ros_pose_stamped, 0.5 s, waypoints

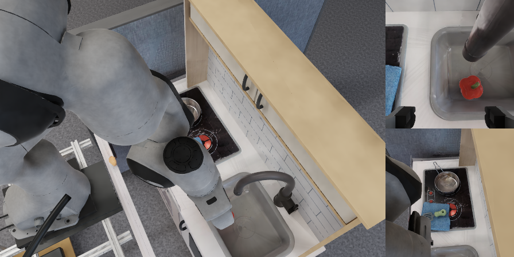R 337 -199 75, 24 -2 -97, -3 -100 2, 69. Camera 163 -432 893, 24 44 -86, 88 -47 0
pose: {position: {x: 0.3366, y: -0.1990, z: 0.0754}, orientation: {x: 0.993, y: -0.012, z: 0.120, w: 0.011}}
gripper: {position: 0.0685}

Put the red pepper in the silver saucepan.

pose: {position: {x: 0.3464, y: -0.2496, z: 0.0397}, orientation: {x: 0.988, y: 0.079, z: 0.131, w: -0.012}}
gripper: {position: 0.0704}
